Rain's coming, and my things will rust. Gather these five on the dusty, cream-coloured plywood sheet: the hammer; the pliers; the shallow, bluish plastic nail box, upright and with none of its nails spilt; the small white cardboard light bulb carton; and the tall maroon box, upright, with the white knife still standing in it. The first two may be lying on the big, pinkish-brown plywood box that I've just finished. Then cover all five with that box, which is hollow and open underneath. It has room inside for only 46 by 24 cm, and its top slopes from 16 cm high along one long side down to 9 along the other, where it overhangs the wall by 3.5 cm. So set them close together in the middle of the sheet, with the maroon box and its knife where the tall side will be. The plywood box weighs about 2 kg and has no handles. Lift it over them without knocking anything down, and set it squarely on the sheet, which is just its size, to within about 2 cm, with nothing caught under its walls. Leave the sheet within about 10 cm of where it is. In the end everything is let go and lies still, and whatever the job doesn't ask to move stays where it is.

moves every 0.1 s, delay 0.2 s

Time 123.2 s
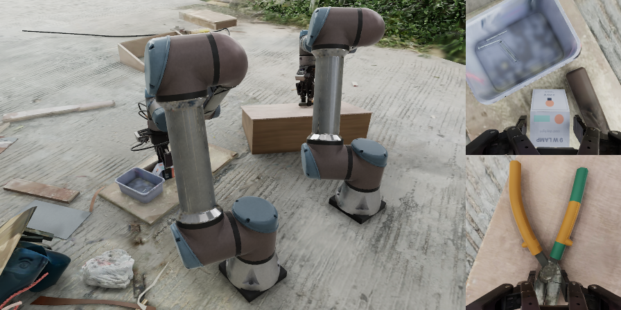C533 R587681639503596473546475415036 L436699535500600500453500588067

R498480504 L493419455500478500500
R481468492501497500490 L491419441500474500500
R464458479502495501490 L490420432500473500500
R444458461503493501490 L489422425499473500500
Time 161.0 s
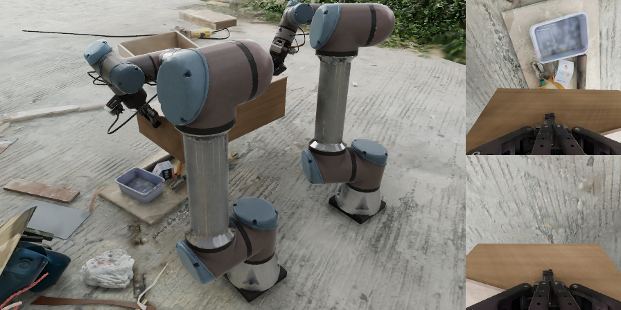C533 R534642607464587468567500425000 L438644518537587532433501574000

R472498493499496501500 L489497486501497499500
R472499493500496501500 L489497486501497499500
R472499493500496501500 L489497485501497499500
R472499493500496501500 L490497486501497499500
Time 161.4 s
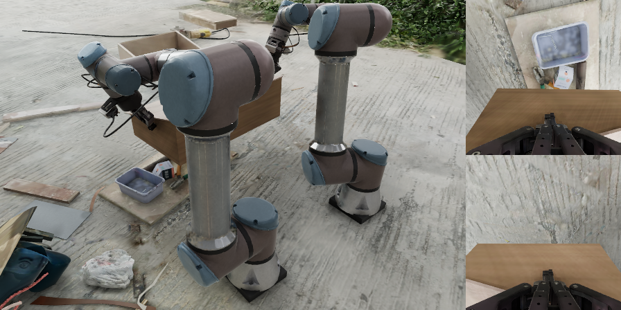C533 R528642605465587466568500427000 L435644515536587533431501572000

R472498493500497501500 L490498486501497499500
R472498492499497501500 L490498486501497499500
R472498492499497501500 L489498486501496499500
R471498492499497501500 L489497486501496499500
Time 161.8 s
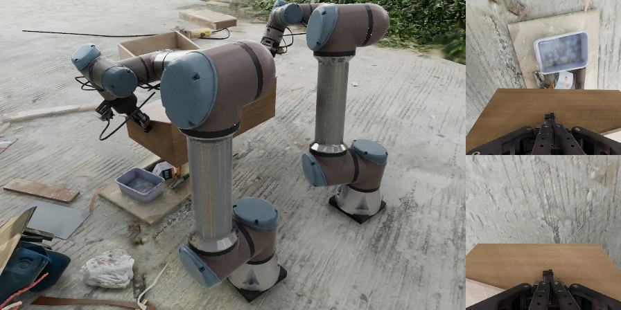C533 R523642604466587466571500429000 L432644511535587534429501571000

R471498492499496501500 L489497486501496499500
R471498492499496501500 L489497486501497499500
R472498492499496501500 L489497486501497499500
R472499492499496501500 L490497487501497500500
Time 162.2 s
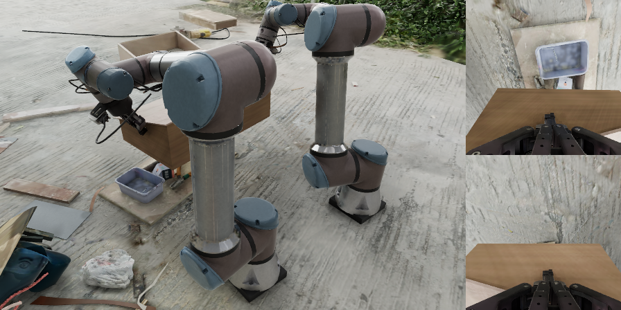C533 R517642603467587465573500431000 L429644507534587535427501568000

R472499492500497501500 L489497487501497500500
R472499491500497501500 L489497487502497500500
R471498491500497501500 L489497487501497500500
R471498491499496501500 L489497487501497500500
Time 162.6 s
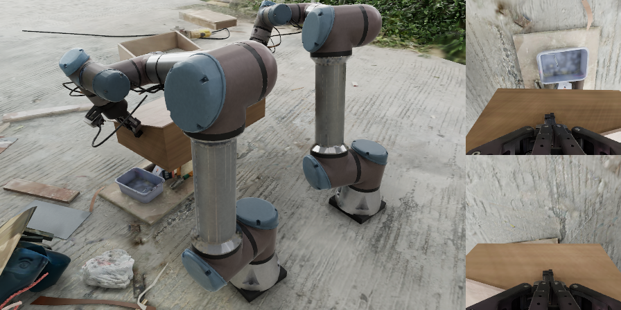C533 R511642602468587463575500433000 L426644503533587536425501566000

R471498491499496501500 L489497487501497499500
R471498491499496501500 L489497487501497499500
R477498492499497501500 L491497490
R477498492499497501500 L491497491501497499500
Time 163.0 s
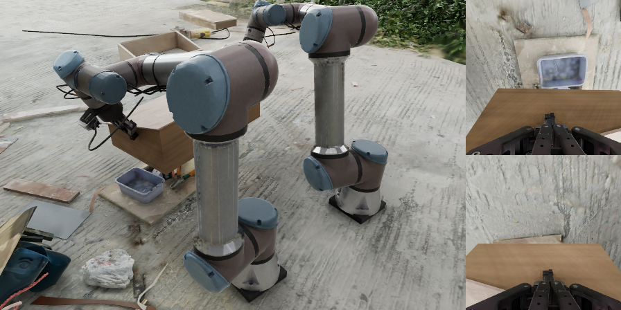C533 R505642601469587463576500436000 L423644500532587537423501564000

R477498492499497501500 L491498491501497499500
R475498492499497501500 L490497490501497500500
R473499491499497501500 L490498489501497500500
R472499491499497501500 L489497488502497500500
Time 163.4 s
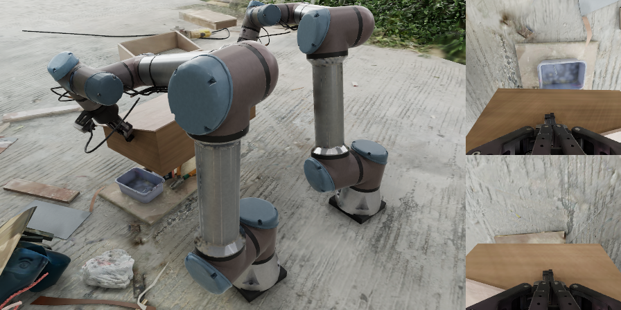C533 R500641600470587462578500437000 L420644497531587537422502562000

R472499490499497501500 L489498488501497500500
R473498491499497501500 L489498489501497500500
R477498491499497501500 L491498491
R478498492499497501500 L492498492
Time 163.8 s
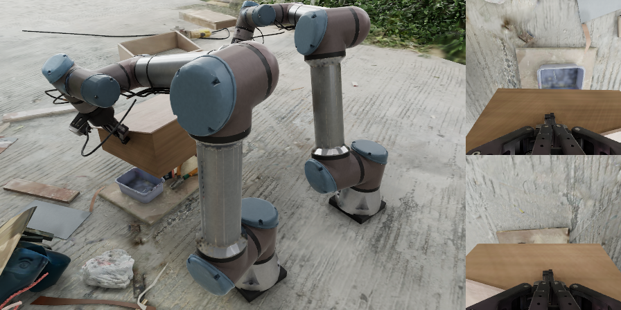C533 R495642599470587461579500439000 L418644493530587538420501560000

R480498492 L493498492501498499500
R480498492 L493497493
R481498492499498501500 L493497493
R483498493 L494497494501498499500
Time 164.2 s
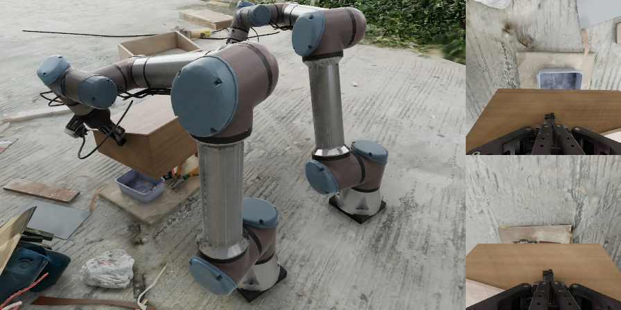C533 R491641598471587460581500441000 L416644491529587539419501558000

R484498493 L495497495
R485499493499498501500 L495498496
R486499494 L496498497
R487499494 L496498498502499500500
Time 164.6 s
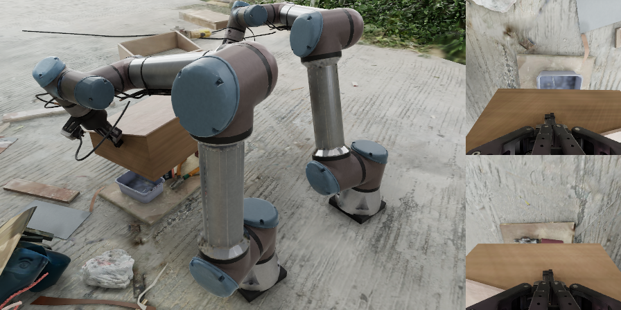C533 R487641597472587460581500442000 L414644489529587539418502557000

R488498494 L497497498
R489498494500498501500 L497497499
R490498494 L498497499
R490498494 L498498499501499500500
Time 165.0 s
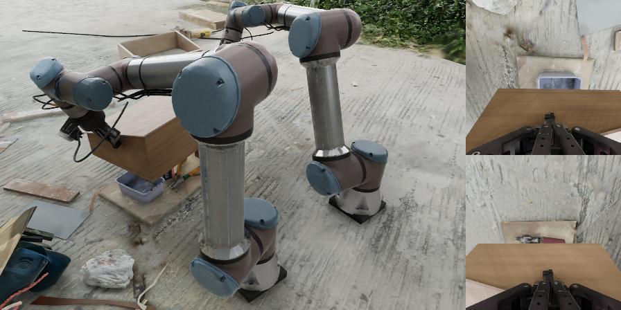C533 R485641596472587460582500443000 L413644488528587540417501556000

R491498494 L499498500
R491499495 L499498500
R491499495 L499498500
R491499495 L499498500
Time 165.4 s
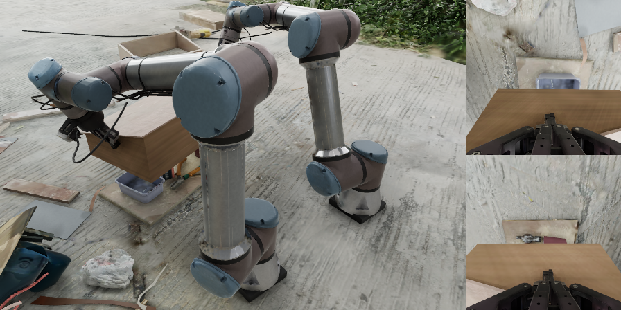C533 R484641596472587460583500444000 L412644487528587540417501556000

R492498495 L499498499
R492498494 L499498499
R492498494499499501500 L498498499501499499500
R492498495 L498498499
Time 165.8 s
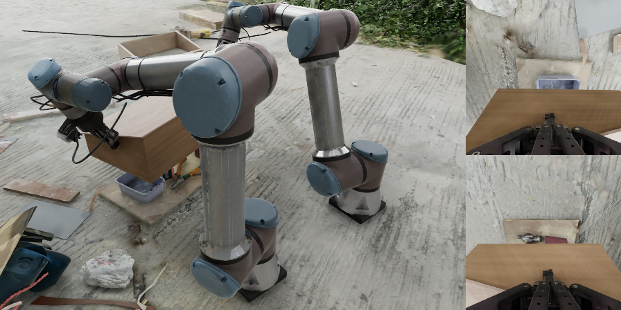C533 R483641596472587460583501444000 L412644486528587540417501555000

R492498495 L498498500
R492498495 L498497500
R492499495 L499497500
R493499495 L499497501
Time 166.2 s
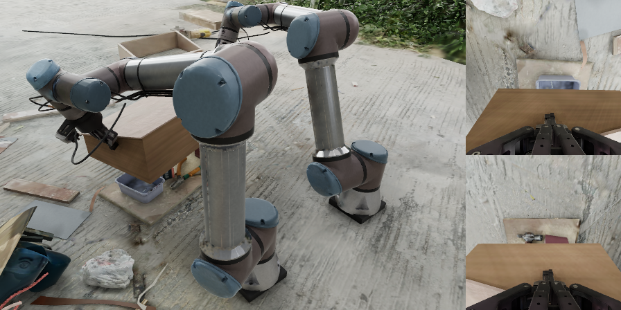C533 R482641595472587460583501444000 L411644486528587540416501555000

R494499496 L500497502
R495498496 L500497502
R495498496 L500498502
R495498496 L500498502
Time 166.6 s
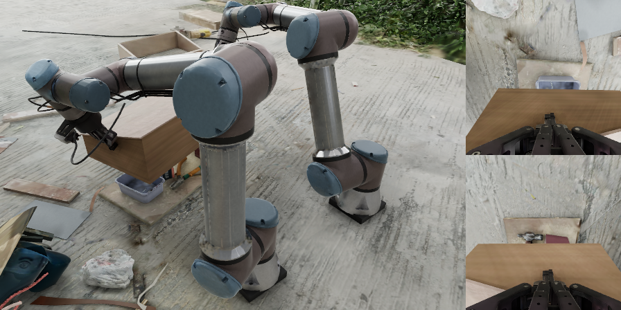C533 R481641595472587460583501444000 L411644485528587540416501555000

R495498496 L500498502
R496498496 L500498502
R496498496 L501497503
R496498496 L501497503
R496498496 L501497503
R496498496 L501497503
R496498496 L501497503
R496504495 L501503502
R496510494 L501509501
R496516493 L501514501
R497521492 L502519500
R497523491 L501521499
R497519492 L501517499
R497519492 L501517500
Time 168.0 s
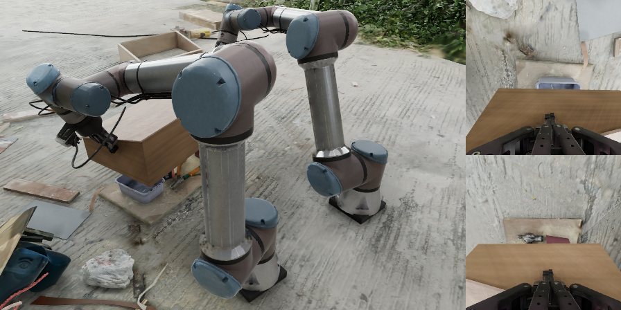C533 R481645595472587460583501444000 L411647485527587540416501555000

R497519493 L501518500
R497520493 L501519501
R497522494 L501521501
R496523494 L501522501
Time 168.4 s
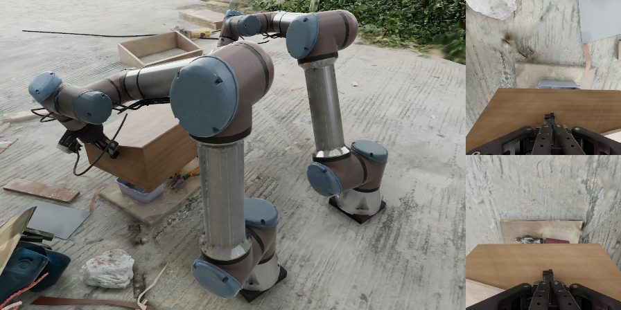C533 R481650594472587460583501444000 L411652484527587540416501555000

R496524494 L501522501
R496525494 L501522501
R496522494 L501519501
R496522494 L501519502
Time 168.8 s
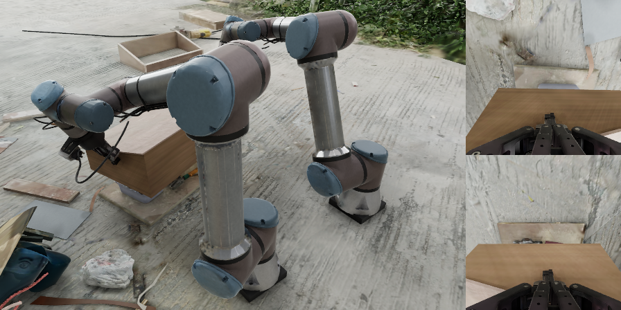C533 R481655594472587460583501444000 L411657484527587540416501555000

R497522494 L501520502
R497523494 L501521502
R497524494 L501522502
R497525495 L501522502
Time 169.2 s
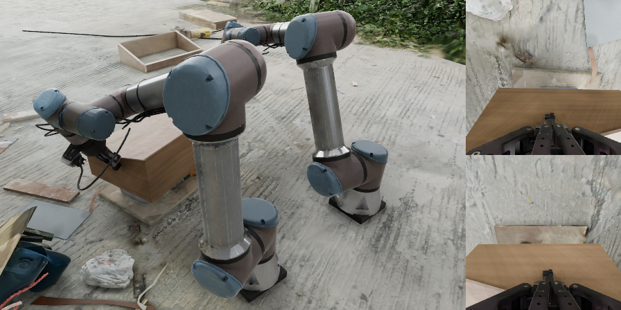C533 R481661594472587460583501444000 L411662484527587540416501555000

R497524495 L501522502
R497524495 L501521502
R497521495 L501518502
R497519495 L501517502
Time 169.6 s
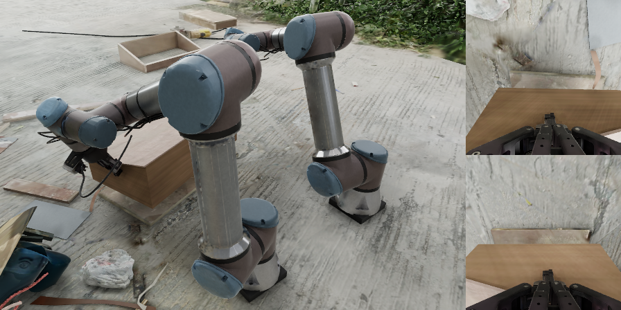C533 R481667594472587460583501444000 L411668484527587540416501555000

R497517495 L501515502
R497516495 L501514502
R497515496 L501513501
R497514496 L501512501
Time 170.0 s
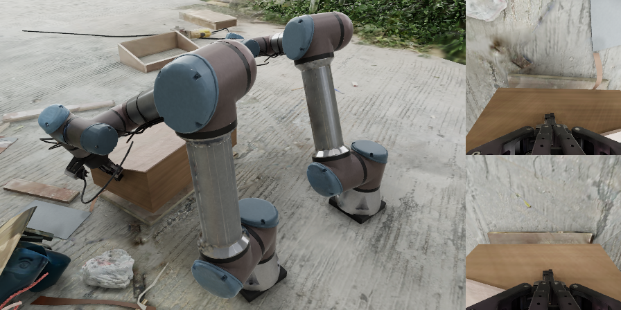C533 R481671594472587460583501444000 L411673484527587540416501555000

R497513496 L501511501
R497511496 L501509502
R497510496 L500508502
R497509496 L500507502
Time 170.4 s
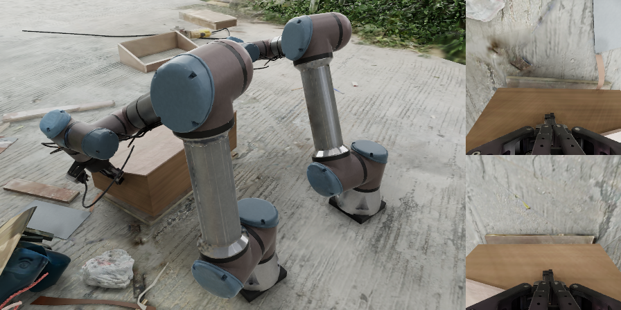C533 R481675594472587460583501444000 L411676484527587540416501555000

R497508495 L501507502
R497508495 L501506502
R497507495 L501506502
R497506495 L501505502
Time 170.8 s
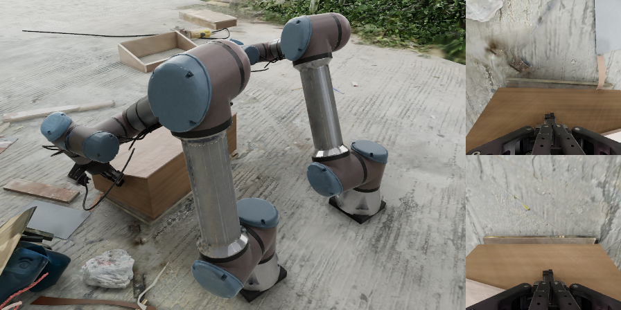C533 R481677594472587460583501444000 L411678484527587540416501555000

R497506495 L501504502
R497505495 L501504502
R497505495 L501503502
R497505496 L501503502
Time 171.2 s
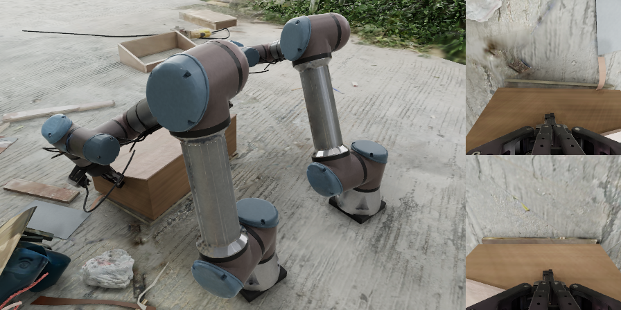C533 R481679594472587460583501444000 L411679484527587540416501555000

R497504496 L501503502
R497504496 L501503502
R497504496 L501503502
R497504496 L501503502
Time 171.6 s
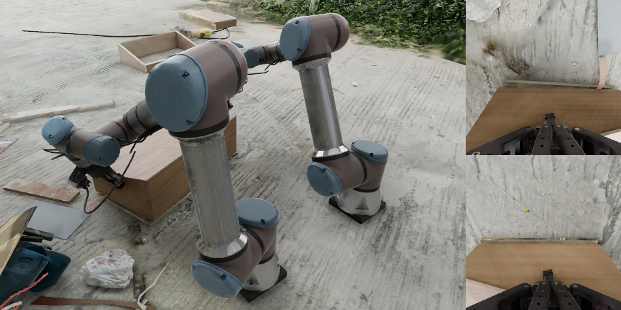C533 R481680594472587460583501444000 L411680484527587540416501555000

R497504496 L501503502
R497504495 L501503502
R497504495 L501503502
R497503495 L501502502
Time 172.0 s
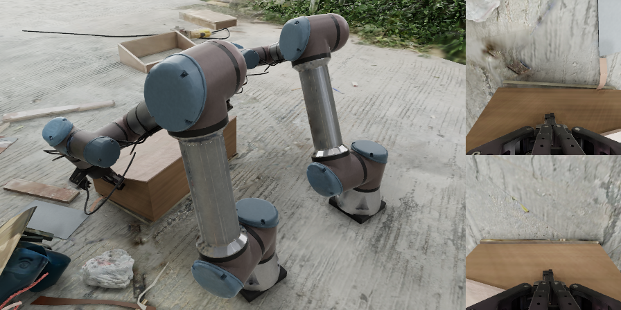C533 R481681594472587460583501444000 L411681484527587540416501555000

R497502495 L501501502
R497501495 L501500502
R497501495 L501500502
R497501495 L501499502
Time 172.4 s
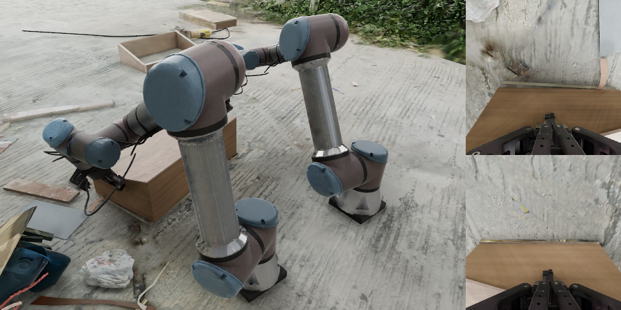C533 R481681594472587460583501444000 L411682484527587540416501555000

R497501495 L501499502
R497500495 L501499502
R497500495 L501499502
R497500495 L501499502
R497500495 L501499502
R497500495 L501499502
R497500495 L501499502
R497500495 L501499502
R497496495 L501495502
R497492496 L501491502
R498480497 L502479503
R499468500 L502467505
R501458503 L503457508
R502452505 L505452510
R502457505 L505457509
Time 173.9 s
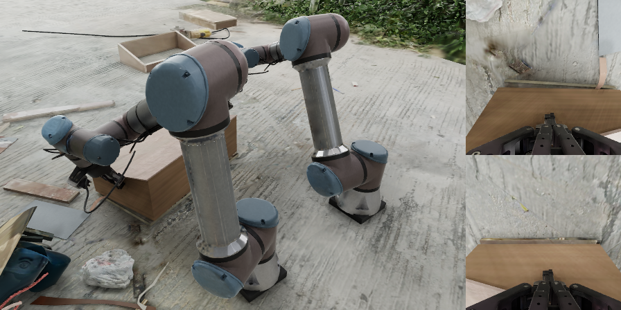C533 R481678594473587459583500445000 L411679484528587540416502554000

R501464504 L504464508
R500475502 L503475506
R499483500 L502483505
R498490499 L502490504
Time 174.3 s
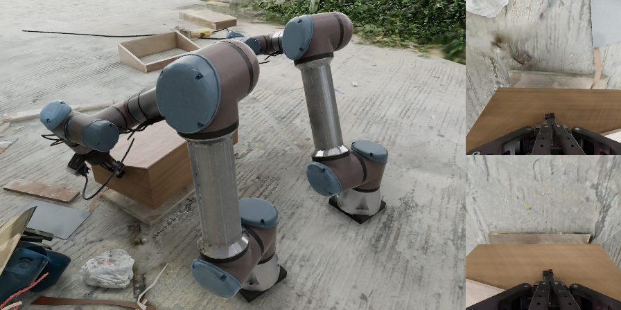C533 R482669595472587459583500445000 L412669485528587540416502555000

R498493498 L501493504
R498495498 L501495504
R498496497 L501496504
R498496497 L501496503
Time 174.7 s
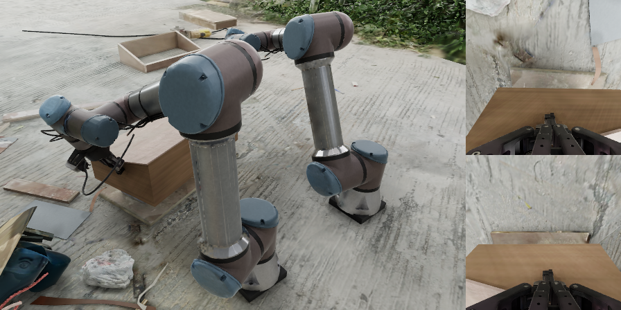C533 R482667596472587459583500444000 L412667486528587540416502554000

R498496497 L501496503
R497497497 L501496503
R497497497 L501497503
R497497497 L501497503
R497497497 L501497503
R498498499 L502498505
R500499500 L503499506
R500505500 L503505506
R499511500 L503511506
R498516499 L502515504
R498520497 L502518504
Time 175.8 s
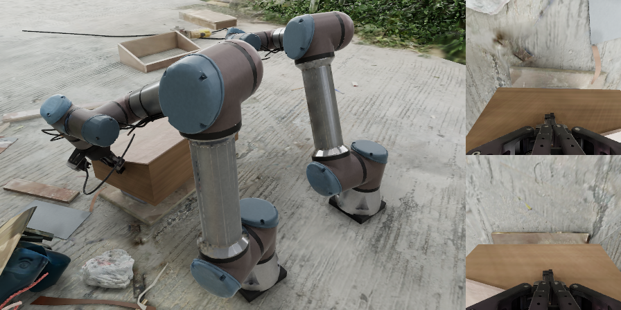C533 R483666597472587460583501444000 L413667486527587540416501554000

R498520497 L501519503
R498517496 L501516503
R498516496 L501515502
R497514495 L501513502
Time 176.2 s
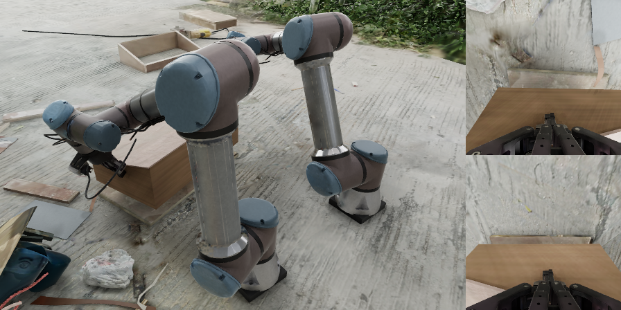C533 R483671597472587460583501444000 L413671487527587540416501554000

R497513495 L500512501
R497512494 L500511501
R496511494 L500511501
R496511494 L500510500
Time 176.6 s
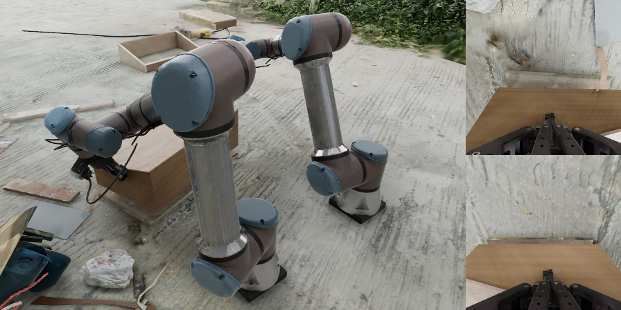C533 R483674597472587460583501444000 L413675487527587540416501555000

R496510494 L500509500
R496509494 L500508500
R496508494 L500507500
R496507494 L500506501
